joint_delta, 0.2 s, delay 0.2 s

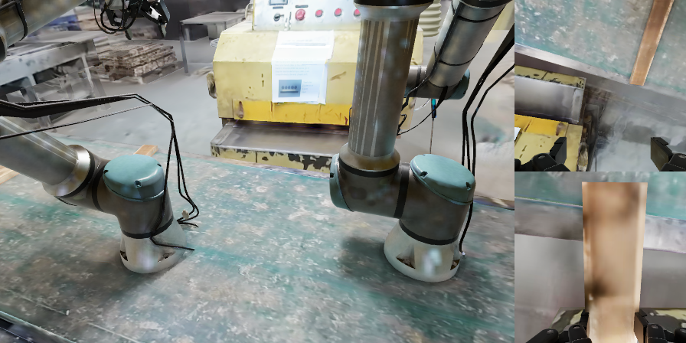R joints 74 -93 137 -139 -90 -6, 401 -277 56, 8 -1 -100, 16 99 0, 48. L joints 73 -127 112 -103 -83 -17, 367 366 419, 49 -1 -87, -2 100 -2, 88. Camera -570 -5 560, 85 8 -51, 7 -100 -4

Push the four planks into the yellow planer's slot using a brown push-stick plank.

R647233613654484673460
